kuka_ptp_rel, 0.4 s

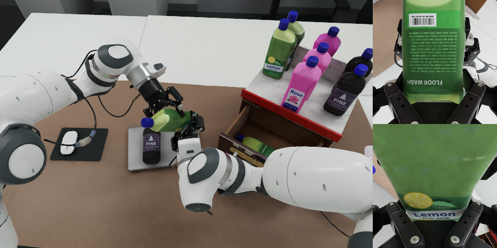R joints 19 13 30 -123 -128 126 93, 558 51 201, 97 19 -15, 24 -63 74, 81. L joints 10 34 -36 -80 -37 80 -10, 506 80 243, -63 -63 -45, 17 -68 72, 84. Camera -4 -7 924, 60 6 -80, 8 -100 -1

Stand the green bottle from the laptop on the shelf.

R: PTP_REL {A1 -0.07, A2 -1.33, A3 0.20, A4 -1.58, A5 0.30, A6 0.03, A7 0.51}
R: GRIP(62.4)
L: PTP_REL {A1 -0.04, A2 -0.13, A3 0.00, A4 -0.14, A5 0.11, A6 -0.07, A7 0.23}
L: GRIP(87.8)
